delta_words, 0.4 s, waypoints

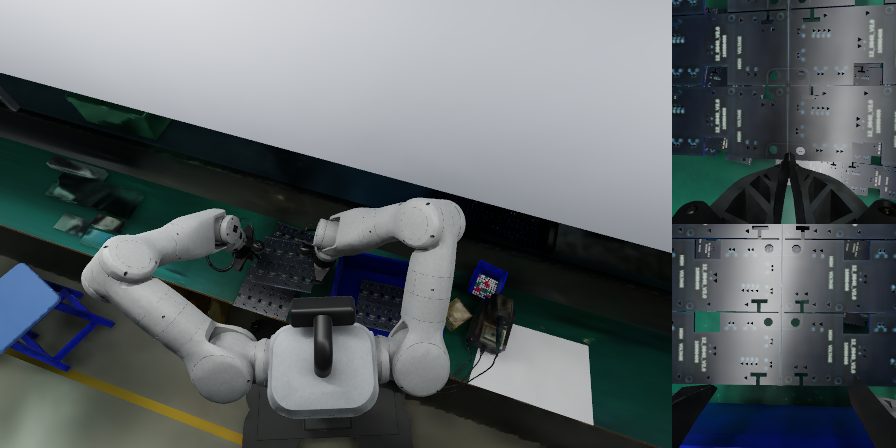R -48 1138 459, -20 98 3, 20 1 98, 82. L -252 1141 501, 23 97 9, -18 13 -98, 5. Camera 1321, 1 88 48, 100 -1 0

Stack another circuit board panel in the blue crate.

R right 64 up 56 near 4 tipaway 1 cw 4 tipleft 1 L right 87 up 55 away 5 cw 5 tipright 1 close 1
